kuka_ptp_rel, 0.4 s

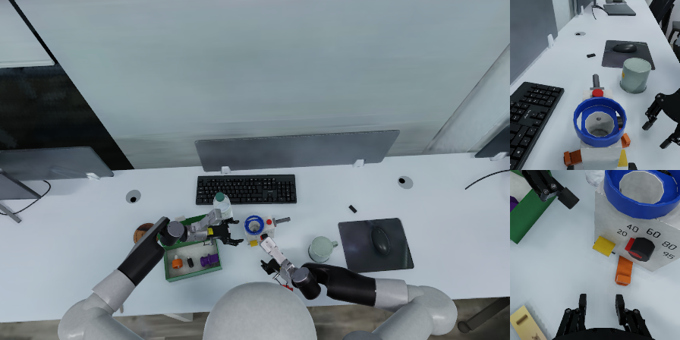R joints 49 54 -84 -127 84 32 -44, 346 -41 59, 51 42 -75, 65 -76 1, 37. L joints -56 53 74 -90 -48 12 -42, 443 71 114, 17 -83 -53, -98 -20 1, 68. Camera 55 -5 1252, 50 0 -87, -4 -100 -2

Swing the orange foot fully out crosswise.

R: PTP_REL {A1 -1.99, A2 -0.30, A3 0.70, A4 0.74, A5 1.20, A6 -3.55, A7 -4.41}
R: GRIP(36.2)
L: PTP_REL {A1 0.04, A2 0.00, A3 -0.05, A4 -0.03, A5 0.03, A6 0.05, A7 0.01}
L: GRIP(69.4)
